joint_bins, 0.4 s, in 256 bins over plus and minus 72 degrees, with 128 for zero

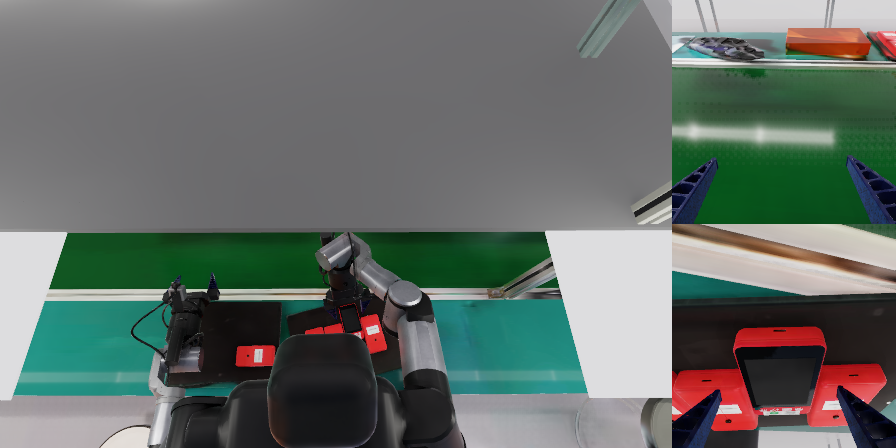R joints -73 -18 67 -45 -83 96 -59, 309 -99 43, -41 -8 -91, 20 -98 0, 88. L joints 14 30 4 -102 24 6 82, 436 399 118, 96 4 -26, 4 -100 0, 103. Camera 58 -42 1281, 43 -2 -90, -4 -100 0

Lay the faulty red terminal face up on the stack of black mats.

129 133 129 137 130 124 123 117 128 128 128 128 128 128 128 255
